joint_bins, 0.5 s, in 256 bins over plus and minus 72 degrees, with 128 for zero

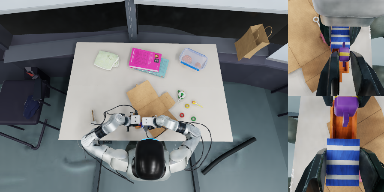R joints -59 -46 55 -27 46 52 31, 211 22 73, -4 67 -74, 100 2 -4, 36. L joints -50 74 -31 -38 -52 52 -50, 209 60 127, 0 -67 -75, -100 -2 3, 14. Camera 57 32 1079, 33 -1 -94, 2 -100 1

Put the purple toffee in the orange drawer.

128 128 128 128 128 128 128 96 128 126 124 130 133 126 126 31
